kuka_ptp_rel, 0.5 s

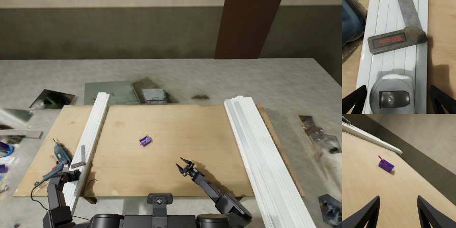R joints -19 33 46 -85 -3 3 -21, 464 -96 110, 67 75 4, 62 -58 53, 49. L joints 5 -50 19 61 45 -28 -55, 391 630 84, 57 3 -82, 9 -100 2, 81. Camera -101 -49 1250, 66 1 -75, 0 -100 -1

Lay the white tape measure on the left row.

R: GRIP(50.3)
L: PTP_REL {A1 -2.66, A2 -0.18, A3 4.26, A4 11.83, A5 3.98, A6 6.09, A7 -9.76}
L: GRIP(81.6)
